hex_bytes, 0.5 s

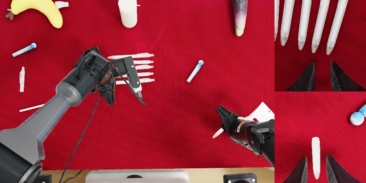R 277 806 -70, 0 100 -1, 67 -1 -75, 21. L -98 794 78, -1 100 -1, 31 -1 -95, 17. Camera 853, -1 100 5, 100 1 0

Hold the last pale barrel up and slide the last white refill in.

800800800800800800C7E7527B87D2800801632D51
